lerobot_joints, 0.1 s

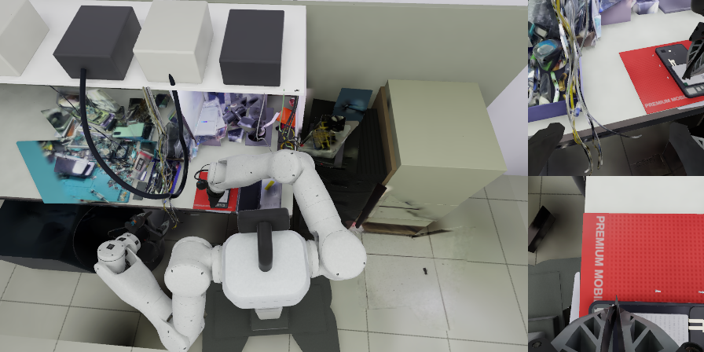R joints 7 -108 -43 -68 106 34 10, 370 226 45, 4 32 -95, 99 -13 0, 4. L joints 122 -79 -153 -120 2 29 -82, 260 410 154, 76 -30 -58, -38 -92 -2, 82. Camera -175 -7 1257, 47 0 -88, -5 -100 -2
{"right_j1.pos": 7.2, "right_j2.pos": -107.9, "right_j3.pos": -42.5, "right_j4.pos": -67.6, "right_j5.pos": 105.9, "right_j6.pos": 33.8, "right_j7.pos": 9.6, "right_grip.pos": 5, "left_j1.pos": 122.3, "left_j2.pos": -79.0, "left_j3.pos": -152.7, "left_j4.pos": -120.2, "left_j5.pos": 1.7, "left_j6.pos": 28.6, "left_j7.pos": -82.1, "left_grip.pos": 100}

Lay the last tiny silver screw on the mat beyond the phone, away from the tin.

{"right_j1.pos": 6.4, "right_j2.pos": -108.4, "right_j3.pos": -41.8, "right_j4.pos": -66.6, "right_j5.pos": 105.9, "right_j6.pos": 33.6, "right_j7.pos": 9.0, "right_grip.pos": 0, "left_j1.pos": 122.3, "left_j2.pos": -79.0, "left_j3.pos": -152.7, "left_j4.pos": -120.2, "left_j5.pos": 1.7, "left_j6.pos": 28.6, "left_j7.pos": -82.1, "left_grip.pos": 100}
